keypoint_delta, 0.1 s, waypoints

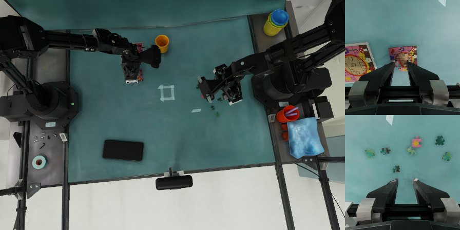R 202 821 280, 0 100 0, -39 0 92, 27. L -171 837 374, -2 100 -1, 4 -1 -100, 23. Camera 861, -1 98 21, 100 1 0

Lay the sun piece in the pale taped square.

R499500500500499504504500496 L487504510506500507502499497
